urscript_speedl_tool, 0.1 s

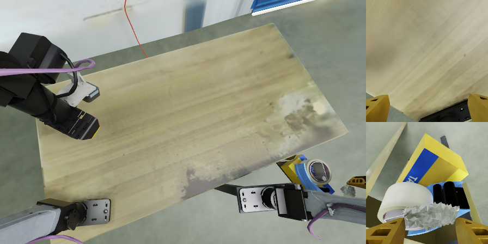R 577 579 -50, -31 94 13, -40 0 -92, 45. L -263 438 135, 0 100 0, 90 0 -44, 70. Camera 610, 3 95 31, 100 -3 0

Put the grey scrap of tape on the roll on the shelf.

speedl(in_tool([0.041, -0.004, 0.056, 0.01, 0.08, -0.02]), a=5) # right
rq_move(255) # right
speedl(in_tool([0.000, 0.000, 0.000, 0.00, 0.00, 0.00]), a=5) # left
rq_move(61) # left
